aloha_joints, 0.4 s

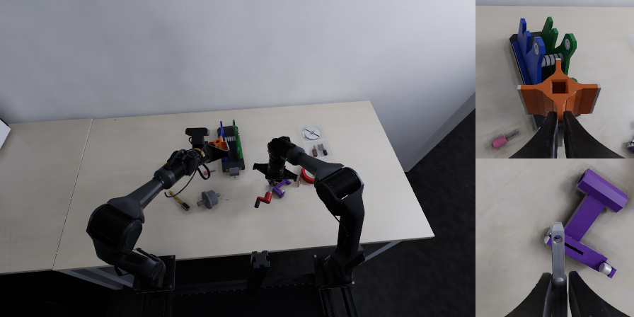R joints 29 114 -77 2 62 49, 312 -119 75, -5 0 -100, -35 -94 1, 12. L joints -28 89 -57 -1 16 -21, 379 98 208, 67 -34 -66, -22 -94 27, 5. Camera -173 20 1005, 54 0 -84, -2 -100 -1
[-0.492, 1.555, -0.999, -0.015, 0.275, -0.373, 0.05, 0.509, 1.982, -1.337, 0.040, 1.076, 0.854, 0.12]

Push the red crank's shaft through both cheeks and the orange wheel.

[-0.492, 1.555, -1.000, 0.003, 0.284, -0.377, 0.00, 0.667, 1.928, -1.258, -0.007, 1.057, 0.266, 0.00]
